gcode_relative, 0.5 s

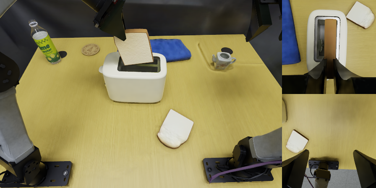R 275 -347 316, 44 3 -90, 4 -100 -2, 87. L 326 34 290, -4 -74 -67, -100 4 2, 10. Camera -81 -9 557, 58 -1 -82, -2 -100 0

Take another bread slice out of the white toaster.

T2 G91 G1 X0.5 Y-0.1 Z1.1 A0.1 B-0.1 C0.2 S7.1
